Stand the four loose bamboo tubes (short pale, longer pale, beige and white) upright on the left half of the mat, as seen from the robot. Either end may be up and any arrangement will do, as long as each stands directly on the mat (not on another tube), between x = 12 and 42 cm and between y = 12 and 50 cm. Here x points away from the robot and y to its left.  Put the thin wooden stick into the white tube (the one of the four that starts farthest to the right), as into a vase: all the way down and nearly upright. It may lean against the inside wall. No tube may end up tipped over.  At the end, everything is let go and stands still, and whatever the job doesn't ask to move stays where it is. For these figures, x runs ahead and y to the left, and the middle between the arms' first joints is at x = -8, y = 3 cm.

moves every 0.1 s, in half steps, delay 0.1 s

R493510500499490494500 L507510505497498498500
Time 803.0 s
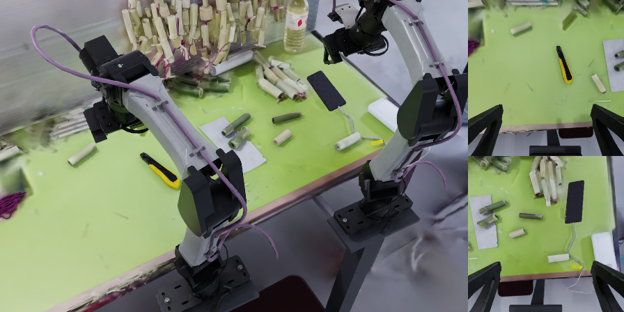C548 R562680489479588542590501543090 L439679429482588543590497544090

R488520499499482492500 L515518510493496495500
R480538498497466480495 L526534518488490489494
R470552498496452475495 L533546523484486484494
R458564500496436468492 L544568531476478478491
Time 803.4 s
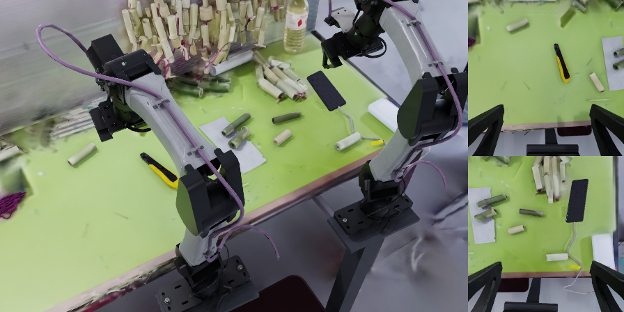C548 R560684488480591538584496554086 L442682432484591539590496544085

R456572500497428463494 L553582535470472474494
R453576501499422460492 L563590540466468471491
R454576502499418460494 L565594536465464470494
R456576503500418458492 L566592535462462471491
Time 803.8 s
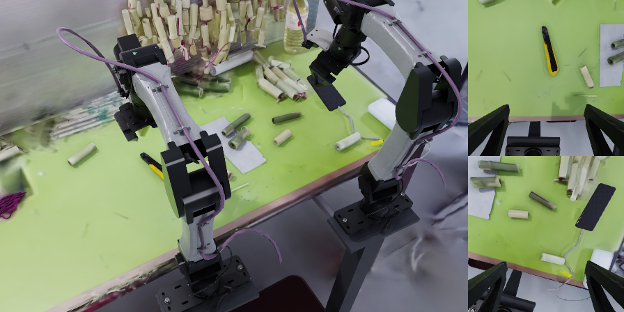C548 R552696487485595526557487581075 L453695440495597524584491553074

R456576503498418457494 L567590533462462471493
R456576500498416457492 L571590535462464471491
R458576500498416457494 L572584536465464470494
R461578499497416459492 L575578543468464470491
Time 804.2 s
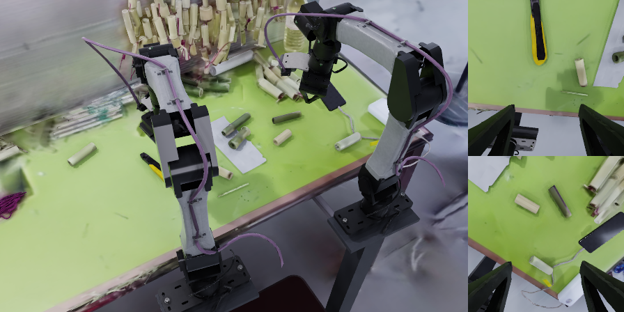C548 R544709487494598519515482597065 L463711446506600503575494566062

R461578499496416458495 L577574547468464470493
R461578499496416458492 L577572550468466470491
R460578498495416455494 L580574547466466469494
R463576496494418457492 L571568538469470471493
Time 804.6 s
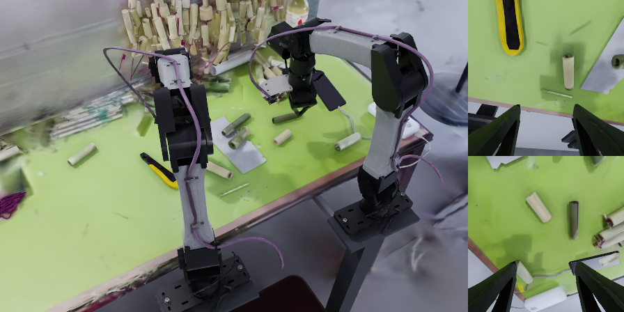C548 R535721487506598517471485594055 L474725455521597488564496577051

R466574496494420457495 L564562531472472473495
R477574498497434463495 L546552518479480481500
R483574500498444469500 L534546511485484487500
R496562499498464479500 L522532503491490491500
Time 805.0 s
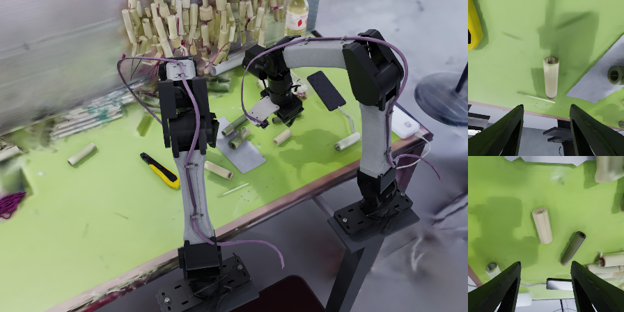C548 R529733486516597519438495578048 L481736460531593481555498583047

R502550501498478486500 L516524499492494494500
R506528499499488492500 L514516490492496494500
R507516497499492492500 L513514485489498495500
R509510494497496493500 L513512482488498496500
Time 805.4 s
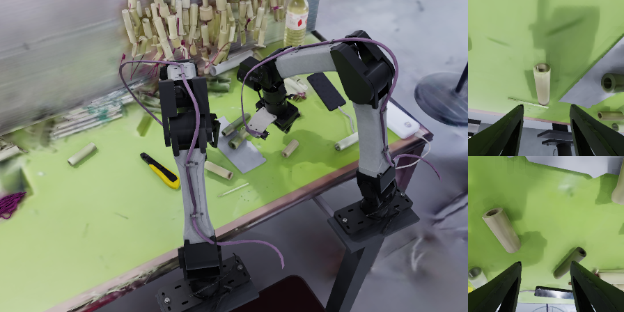C548 R528738487517596521432496573048 L481738462533593484554496584047

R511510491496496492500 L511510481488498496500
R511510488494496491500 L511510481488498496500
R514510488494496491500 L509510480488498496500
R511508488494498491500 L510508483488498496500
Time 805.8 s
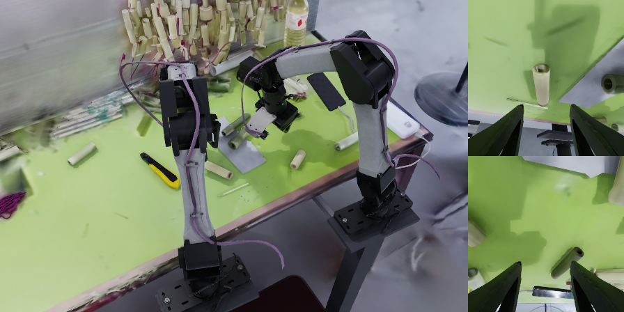C548 R528739488517596521431496573048 L482738462533593483553496584047

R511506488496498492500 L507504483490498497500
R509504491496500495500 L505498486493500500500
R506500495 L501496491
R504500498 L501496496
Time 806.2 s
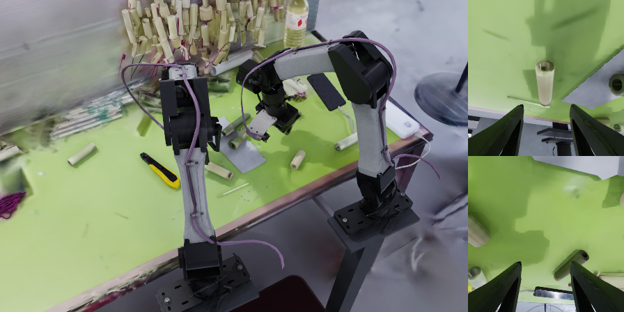C548 R529740486520596520431499572048 L483739460534592480553499585047

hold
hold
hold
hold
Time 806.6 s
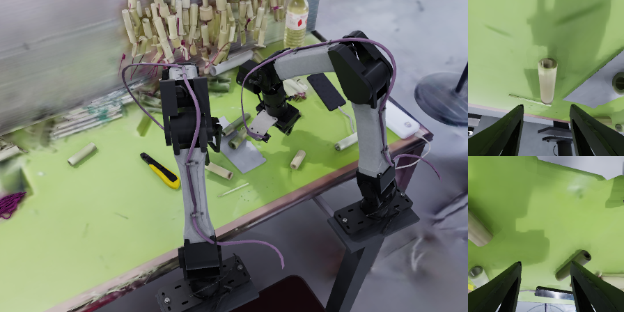C548 R530740486521596519431500572048 L483739459534592479553500585047

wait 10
R506494485501494498500
R513490468505488496500
R534478428510474493500
R542458400517462493500
R538458402520460497500
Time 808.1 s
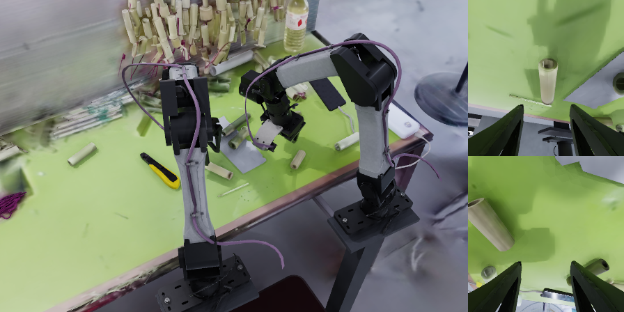C548 R536740474525594521424505565048 L483739459534592479553500585047

R533474418520462497500
R524504456514478498500
R512520484511488498500
R495512507509496504500
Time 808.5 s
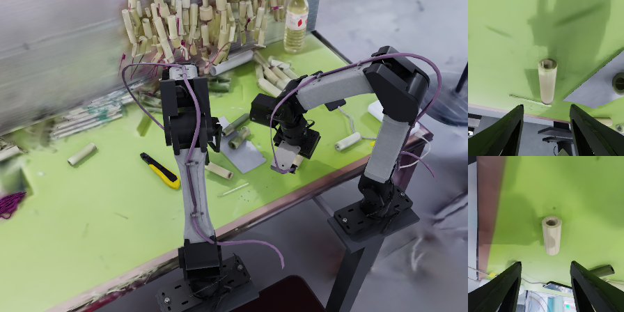C548 R541739462524592530415506552048 L483739459534592479553500585047

R486502512510498507500
R489498512508498506500
R493498510505498503500
R495498507
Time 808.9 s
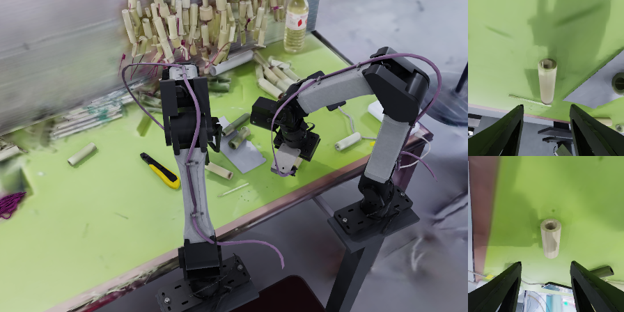C548 R540740463522592532415503552048 L483739459534592479553500585047

R497498505
R498498503
hold
hold
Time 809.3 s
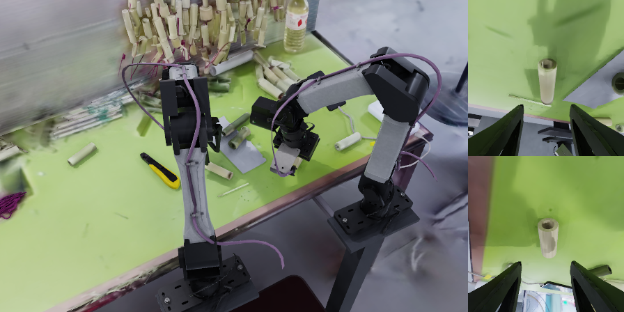C548 R540740464522592533414502552048 L483739459534592479553500585047

hold
hold
R497520500 L500524500
R497544500502498501500 L500546500
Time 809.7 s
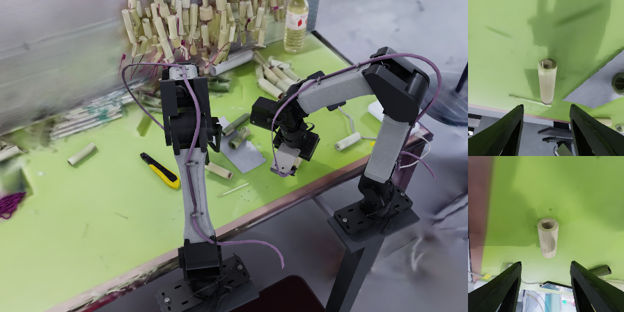C548 R540740464522592533414501551048 L483739460534592479553500585047

R497556500 L501560498
R493558503 L502568494
R487542505 L502562494
R485530504 L501556491
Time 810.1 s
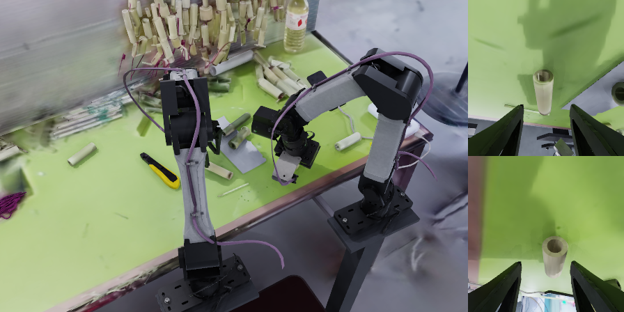C548 R541749464522592533414503551048 L483744461533592482553498585047

R488518504 L503544490494500498500
R492512501 L501534488494500498500
R496508499 L502528487494500498500
R500506497 L502528484492500497500
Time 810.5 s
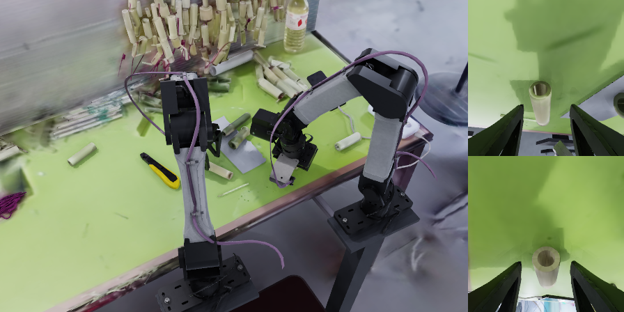C548 R539750464520592535414500551048 L482746462533593483553496585047

R500506497 L503526482491500499500
R501506496 L502526484491500499500
R501504498498500499483 L503522485492500497482
R500502500500500500483 L501514491494500498482
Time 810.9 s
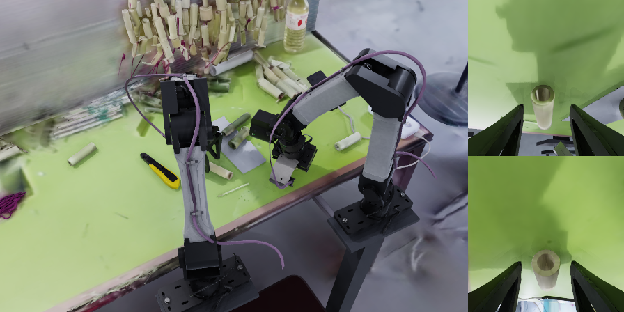C548 R539751464521592534414501550040 L483749460534592480553499585038

R500500500499500502491 L501504496498500499491
hold
hold
hold
R500500500500500500483 L500498500501500498484
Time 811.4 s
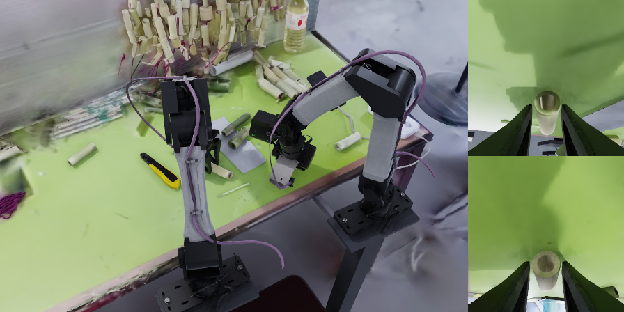C548 R539751464521592534414501550032 L483750459534592479553500585029

R498500499500500500483 L500498500501500498484
R498500499500500500491 L500498500500500500491
R500500500500500500493 L502498501500500500492
R500500500500500500493 L500498500500500500492
R500500500500500500493 L499498502500500500492
R500480500 L499480502
R497462500499500502490 L497460500
R462434502484504516490 L470422501510498517490
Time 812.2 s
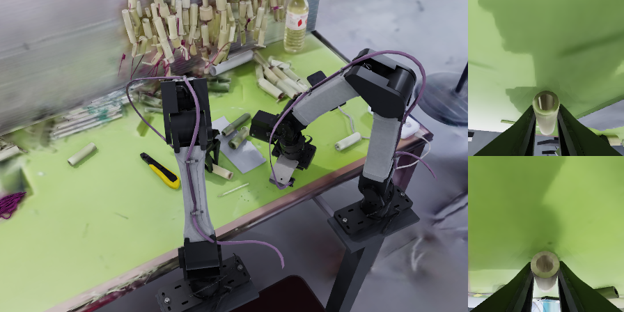C548 R540750464522592534414502550023 L483750459534591478553500585021

R421408508471508531490 L440384504520498531490
R375420510454514548490 L398376506534496556490
R360446501438516557490 L363388506543492574490
R357478487423514556490 L340420502544490587490
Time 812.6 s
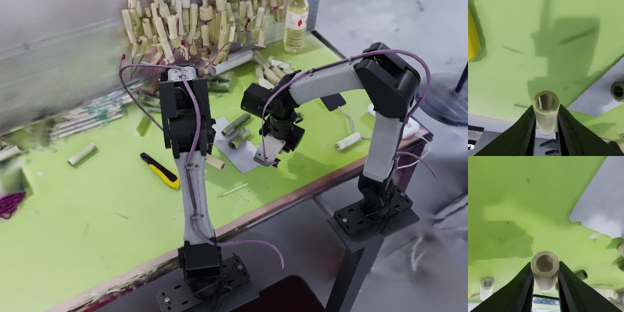C548 R522737469502598521418489556022 L474734459518598492554497584021

R351492478418512557490 L330446505543488592490
R341484478418512564490 L323458514548488595490
R330472480419514570490 L319454524553488599490
R327464485418518571490 L316450531558490602490
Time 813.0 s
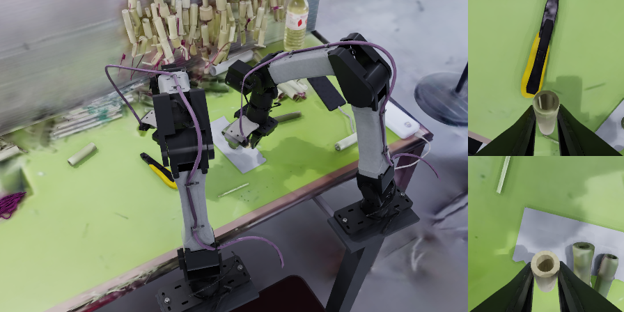C548 R500738470475596485425490565022 L452732455478597508550504587021

R322460489418520574490 L315444540562490603490
R321454493418520574490 L314444545565492605490
R321448496420520575490 L314438547567490606490
R338460500428518571490 L337446551564492597490
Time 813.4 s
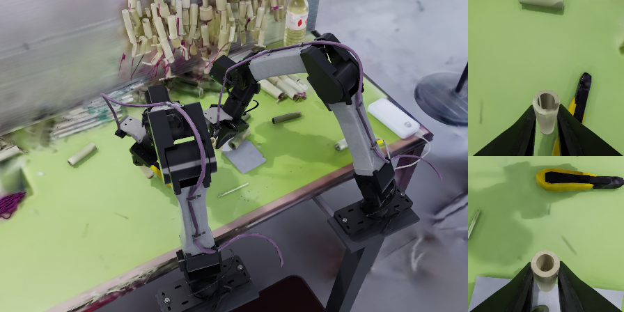C548 R476738470446573458435495576022 L429736453442577525547507588021

R356472503435514564490 L354452554564492589490
R400488503454508548490 L392472549552494569490
R433498504472502536490 L424488534540494551490
R458494500486498527490 L449476530534494539490
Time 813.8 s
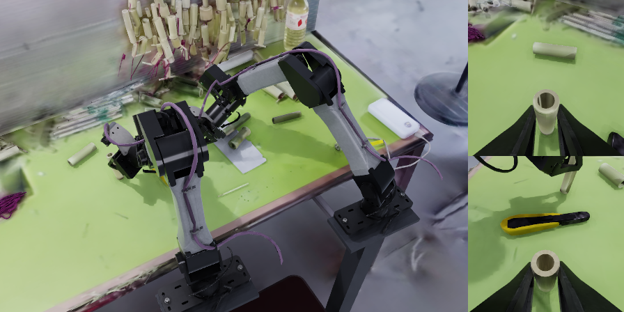C548 R461742471428549450444502583022 L414739458423551537545503589021

R471496496491496520490 L471486516521496522490
R481502492492496514490 L481490509514496515490
R487508491493496510490 L485496504510496510490
R491504489493496507490 L487496501507496507490
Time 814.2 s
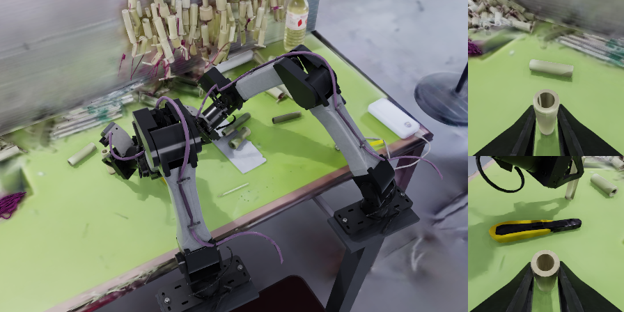C548 R459743473425544450444499583022 L411739461419543540545500589021

R491500489493496507490 L488496499505494506490
R494498488494496505490 L490496497504496505490
R494500488492496504490 L491496496504496505490
R495500487492496504490 L491496496504496505490
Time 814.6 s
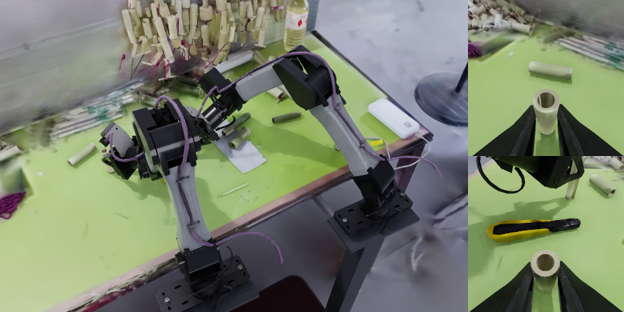C548 R458743473425544450444498583022 L411739461419542541545500589021

R495500487492496504490 L491496496504496505490
R495500489494496505490 L491496496504496505490
R496498492495496504490 L492496497
R498498496 L495496497
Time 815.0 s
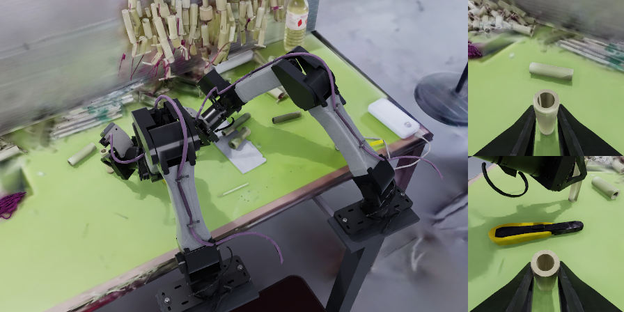C548 R458743471425541448443500582023 L410739461418540541544499590021

L497496498
L498496499
L497496500
L499496502
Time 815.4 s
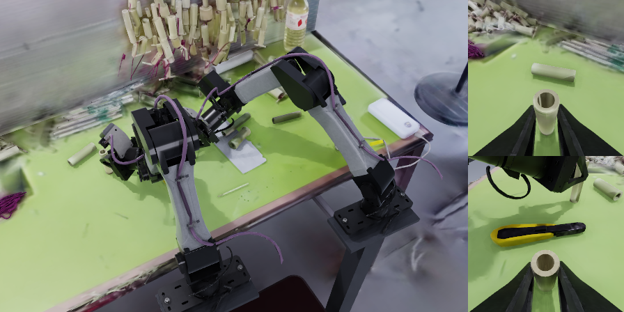C548 R458743471425540447442500582023 L410739460417540540543500590021

L499496502
L500496503
L500496503
L500496503
L500496503
L500496503
L500496503
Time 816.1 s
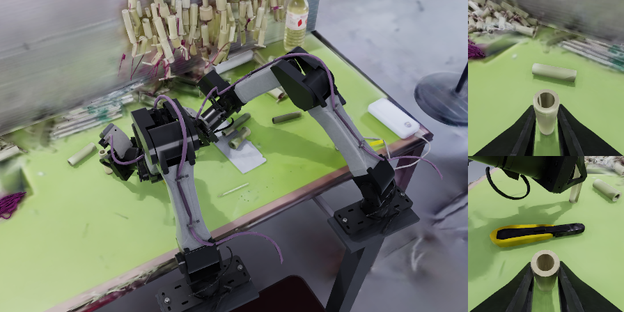C548 R457743471425540447442500582023 L410739460417540540543500590021

L500496503
L500496503
L500496503
L500496503
L500496503
R502500501502500501531 L500496503501500498530
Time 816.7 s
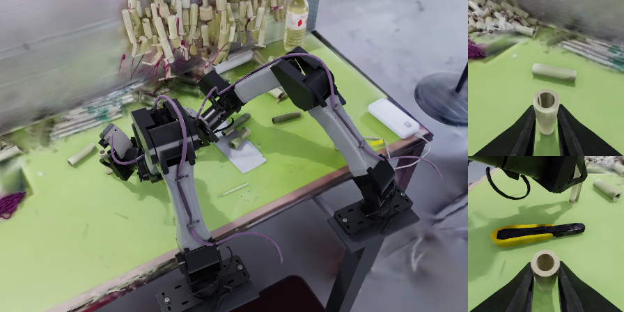C548 R457743471425540447442501582023 L410739460417540540543500590021

R500500500502500501531 L500496503501500498530
R500500500500500500520 L500498503501500498520
L499496502
hold
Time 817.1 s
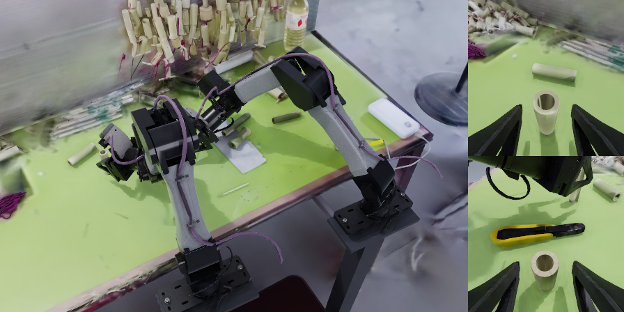C548 R457743471425540447442501582052 L410739460417540539543500590050

L500496503
R513492509 L512488496
R526484518 L526480491
R554466538501500498500 L551462477
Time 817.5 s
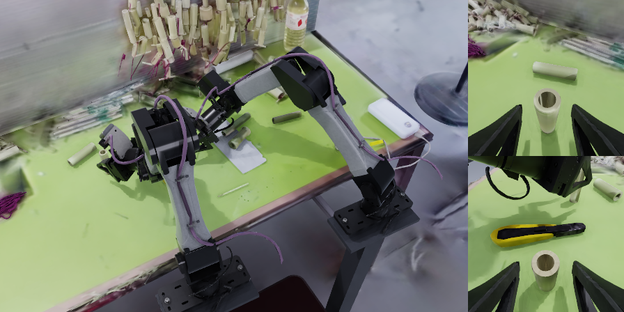C548 R458743471426540446442501581052 L410738460417540539543500590050

R577446554 L578456462
R613436558513502489500 L561444465492518501500
R640430545521502478500 L530434472484536501500
R664438518533498460500 L484440488476556503500
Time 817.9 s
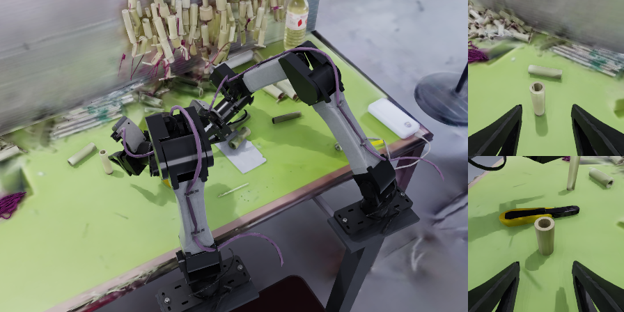C548 R472739480427546450444502583052 L420725457420538547550497587050

R684464496540498443500 L461454507468574504500
R700492485544498428500 L457482526460590504500
R710510484544498421500 L465488546460602504500
R714512492546500418500 L473494555463610503500
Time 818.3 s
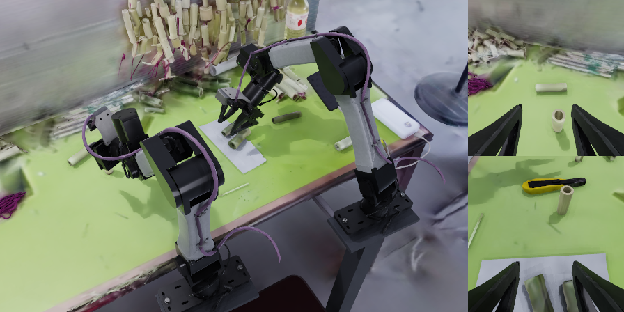C548 R497733481442572462445499583052 L407716455435543562571509569050

R719510496548500419500 L479512554464614502500
R719506498549500417500 L485542548464614499500
R721502500549500417500 L490558542465612497500
R720500501549502417500 L492568536468612497500
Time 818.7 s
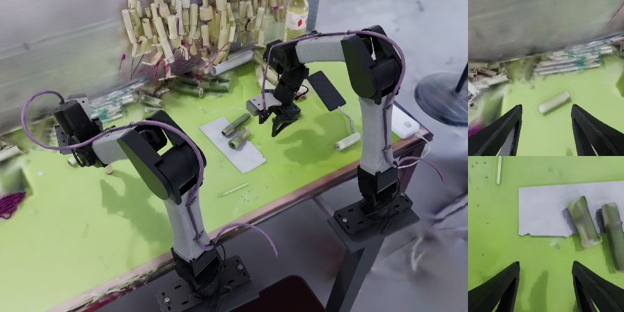C548 R526734480472595483445499584052 L395714462466554577594519528050

R721498502547502416500 L494574530471610496500
R720496504547502416500 L495586521473606493496
R715492505547502416500 L501596513473602490500
R686502507542500427500 L515606503478586487500
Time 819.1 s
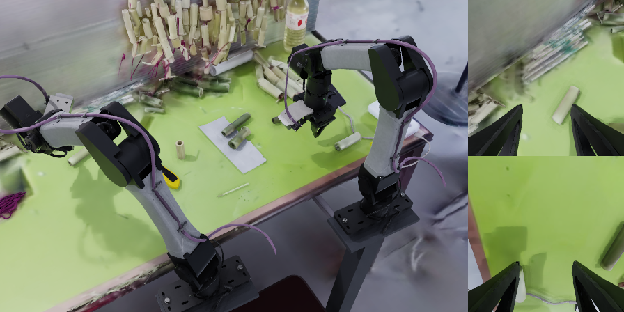C548 R556735479508600505447500585052 L383722469500565576595524479047

R656512512538500439500 L530612492482570484500
R602520516527498458500 L548596480487548481500
R562522517520498472500 L547572482494530481500
R532508518514498483500 L539542486499518484500
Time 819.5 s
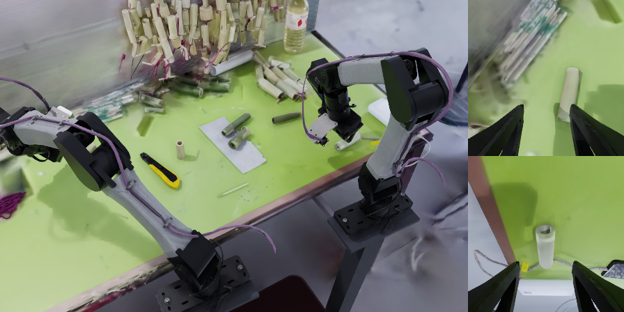C548 R572739479529594517446501584052 L383736469520572566587518453047

R524502512511500488500 L527522492504512488500
R522500503505500489500 L522520496504508488500
R522502496503500490500 L520520497503506485500
R525502493501500488500 L520520497503504485500
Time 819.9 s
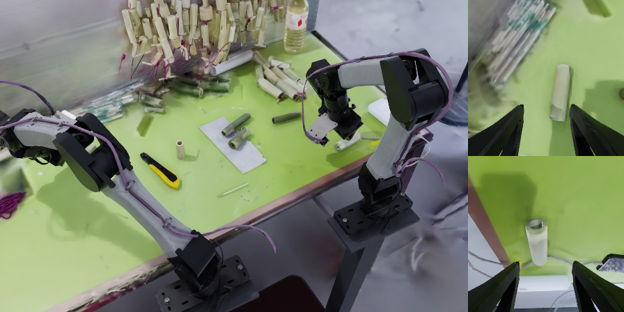C548 R572739482529593521446498584052 L384736468522572566585519451047

R523502492500500490500 L520518497503504485500
R519500494499500492500 L515518496502504487500
R514496498 L512516496501502491500
R508496499 L507508497502500494500
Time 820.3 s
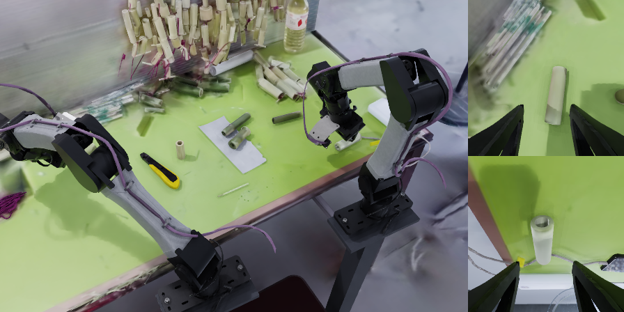C548 R574740481533592521446500584052 L386739468527570566585515449047

R504496498
R501498496
R501498496
R501498496
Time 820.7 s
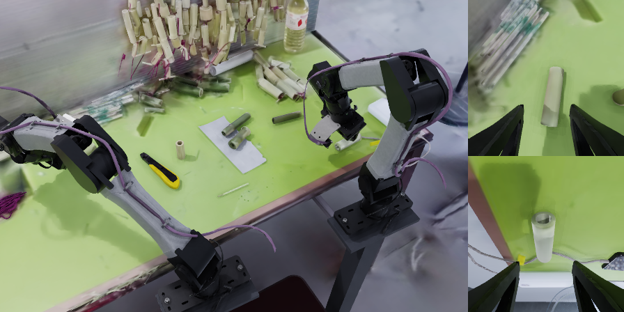C548 R575739481534592521446500584052 L387739468528569566585514449047

hold
L497494500
L496494502
L496494502
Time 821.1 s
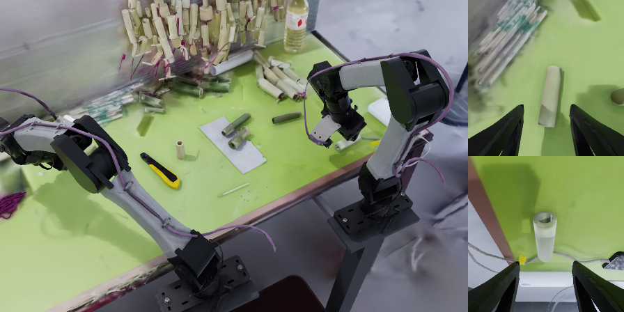C548 R575739481534592521446501584052 L387740468528569566585514449047

L497494500
L497494500
L497494500
L498494499
L498494499
L498494499
L498494499
L500494500
R499524502 L503518507
R499550502500502500500 L505542513
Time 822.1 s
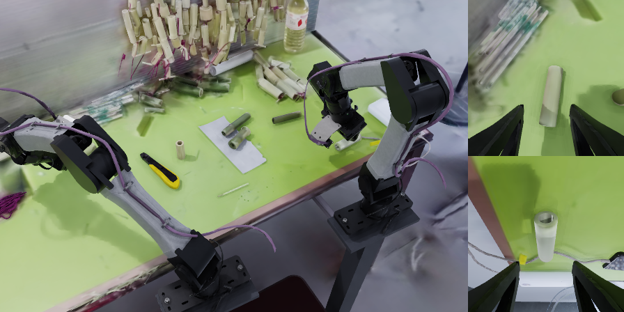C548 R575739480534592521446501584052 L386740468528569567585514450047

R499562502 L507554517
R494562508 L504558518
R491544516506502502500 L501554516
R491532520508502503500 L505554513
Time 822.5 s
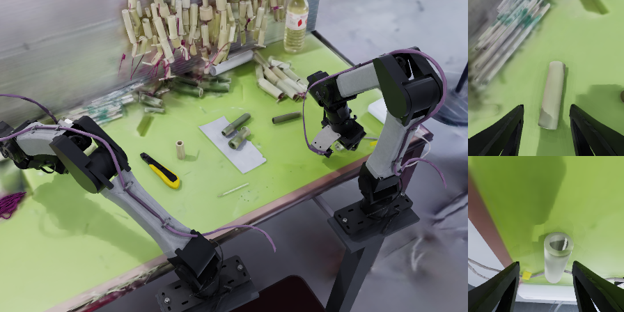C548 R576748478535592518446504584052 L386743468526569568586516451047

R491520516508502503500 L509550511
R494514513506502502500 L513550506493502495500
R494510508 L515550506492502494500
R495508507 L517550504492504494500
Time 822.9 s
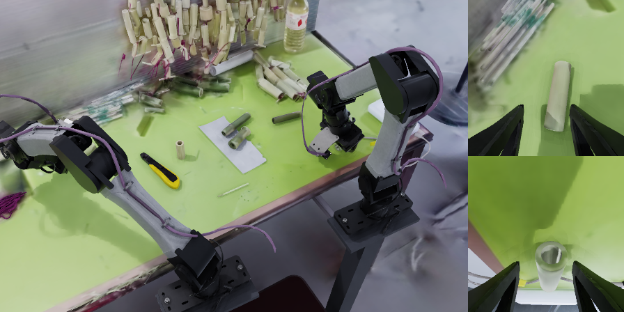C548 R576750480534592520446501584052 L385744469524568569586518452047

R497508505 L515550503492504494500
R497508505 L515550503493502493500
R498508503500502500481 L512542504493502495484
R499504502500500500481 L505520503497502498484
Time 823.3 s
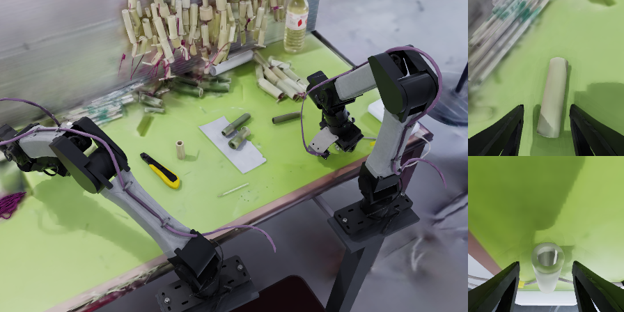C548 R575750480534592520447501585044 L387750469527570566586514451039

R499502502500500500490 L499502502499502502492
L496494502
L494494501
L497496500
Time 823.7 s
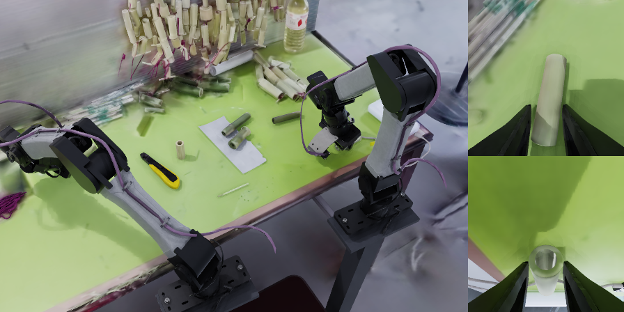C548 R575751480534592521447501585034 L387750470527570566586514450031

R500500500500500500483 L498498499502500501483
R500500500500500500483 L501500498502500501483
R500500500500500500491 L501500498500500500491
R500500500500500500492 L502500497500500500492
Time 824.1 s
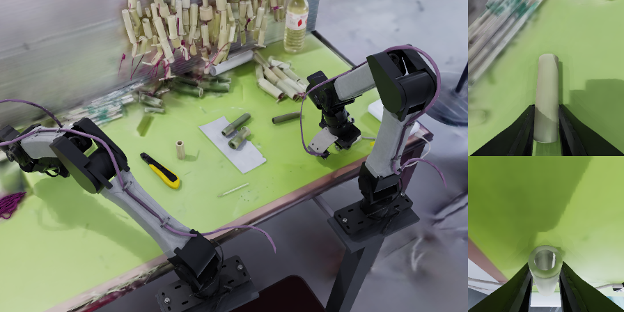C548 R575751480534592521447501585025 L387750470527570566585514450023

R500500500500500500493 L502500497500500500492
R500500500500500500493 L502500497501500498492
R500482500 L502484497
R498464499 L502466497
R462434488494502515490 L506418492496500502490
R426406480490504532490 L509370487491500506490
R375416463480508552490 L514330463474500523490
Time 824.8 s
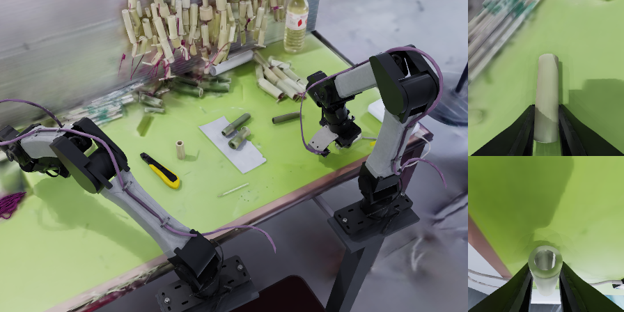C548 R571744481530593520447499585025 L388748468529572563586510450023

R347442436468510566490 L518302444462502539490
R330470414456512572490 L532322420445504550490
R324476410453514577490 L541362404431504552490
R315472415455516581490 L543418391421502552490
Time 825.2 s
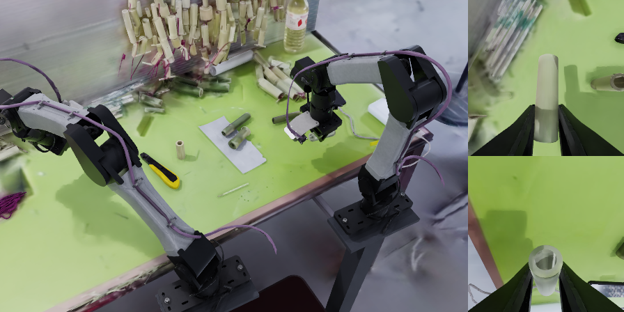C548 R548737473499600507450493586025 L391721460512587547582518445023

R309468424455518584490 L538454380414500552490
R302464431456518586490 L534480372413498554490
R294458438458518590490 L528488370414498556490
R292454441460516592490 L521496373417498559490
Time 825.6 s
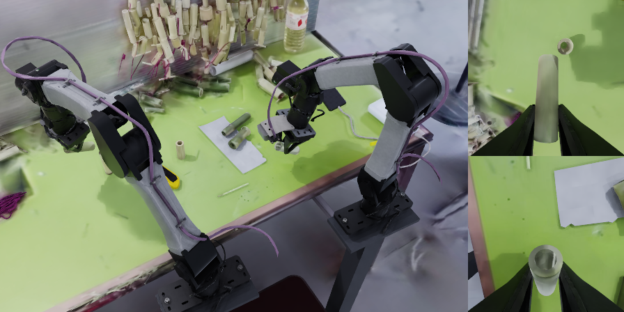C548 R522736462464593489459495591025 L400718445492599507575511435023

R292450441460516592490 L514500380419498563490
R294446442460514592490 L508512385422498565490
R292438448460514594490 L503520392424498566490
R315450460468512587490 L494532415440498560490
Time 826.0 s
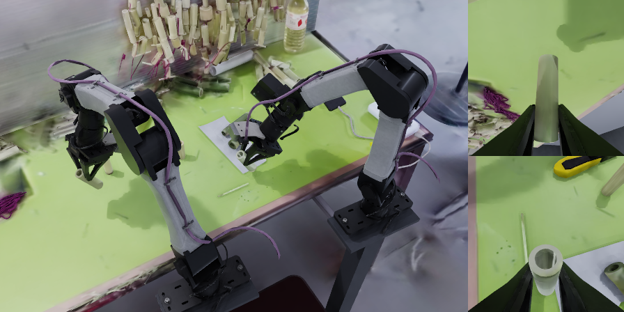C548 R494736451433571478468499595025 L408726427470589465570496429023

R339460472474510582490 L485540438456498555490
R388468489484508564490 L476534468479496544490
R425472498494504550490 L473530490491496533490
R461482499497500532490 L476522503498496523490
